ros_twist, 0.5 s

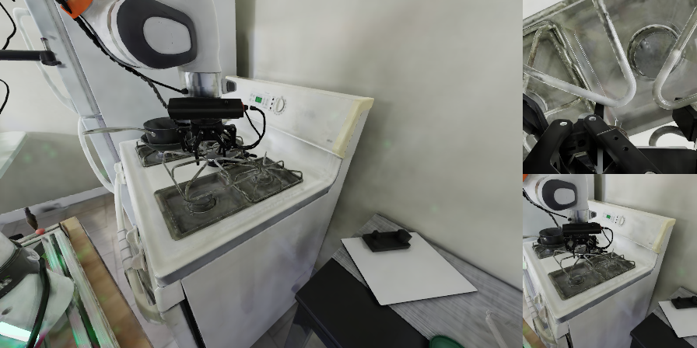R 417 -38 113, 2 0 -100, -79 62 -1, 67. Camera 151 -411 353, 68 51 -53, 62 -78 5

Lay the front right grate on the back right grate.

twist: {linear: {x: 0.122, y: -0.029, z: -0.003}, angular: {x: 0.00, y: 0.00, z: 0.00}}
gripper: {position: 0.027}
